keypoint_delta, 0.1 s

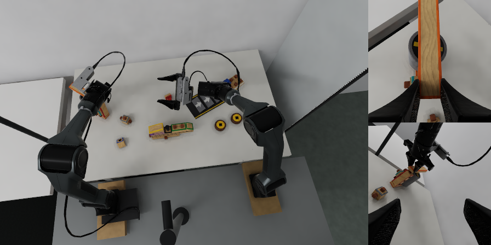R -104 703 419, -98 7 17, 8 -69 72, 88. L -387 766 410, -43 85 31, 53 -4 85, 31. Camera 908, -2 93 37, 100 2 0

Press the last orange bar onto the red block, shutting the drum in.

R500500500500503497501497503 L494522493486510455519505506
